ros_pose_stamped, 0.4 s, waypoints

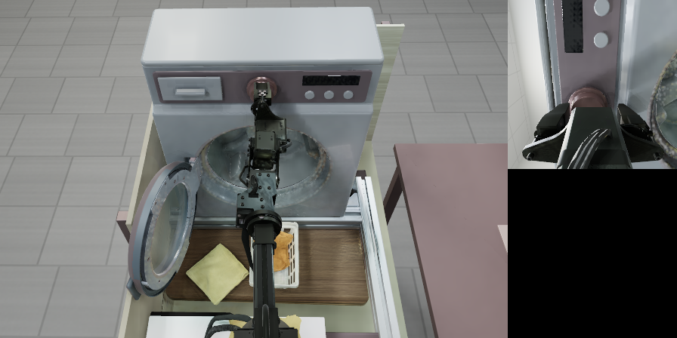R 316 16 420, 100 3 -1, -1 -1 -100, 55. Camera -199 -7 927, 60 5 -80, 5 -100 -2
pose: {position: {x: 0.3159, y: 0.0164, z: 0.4195}, orientation: {x: -0.512, y: 0.495, z: -0.490, w: 0.502}}
gripper: {position: 0.0549}

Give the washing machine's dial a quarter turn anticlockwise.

pose: {position: {x: 0.3189, y: 0.0173, z: 0.4250}, orientation: {x: -0.506, y: 0.492, z: -0.494, w: 0.508}}
gripper: {position: 0.0340}
